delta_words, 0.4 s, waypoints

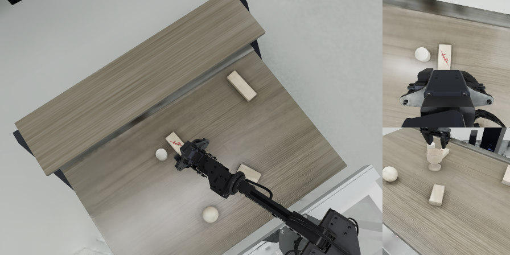R -7 864 103, -24 93 28, 72 -2 69, 46. Camera 934, 0 98 19, 100 0 0

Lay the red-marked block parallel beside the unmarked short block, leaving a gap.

R left 9 down 23 away 2 tipaway 4 cw 2 tipleft 4 open 2
